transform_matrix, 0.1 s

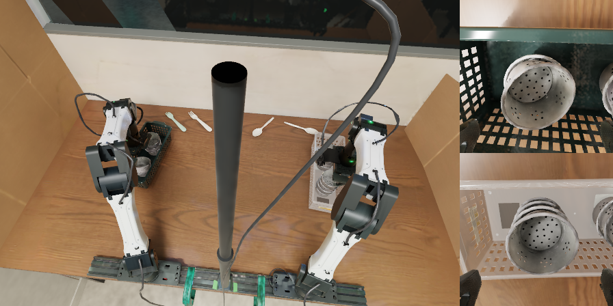R 362 -360 159, 2 -1 -100, 99 -13 2, 92. L 391 384 108, -8 4 -100, 99 -14 -8, 92. Camera -112 -8 930, 56 4 -83, 9 -100 2
right matrix: 0.133 0.991 0.020 0.362 0.991 -0.132 -0.005 -0.360 -0.003 0.020 -1.000 0.159; gripper: 0.092
left matrix: 0.144 0.986 -0.079 0.391 0.989 -0.141 0.035 0.384 0.024 -0.083 -0.996 0.108; gripper: 0.092

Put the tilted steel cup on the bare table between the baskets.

right matrix: 0.133 0.991 0.020 0.362 0.991 -0.132 -0.006 -0.360 -0.003 0.021 -1.000 0.159
left matrix: 0.159 0.981 -0.114 0.389 0.987 -0.158 0.021 0.387 0.003 -0.116 -0.993 0.085
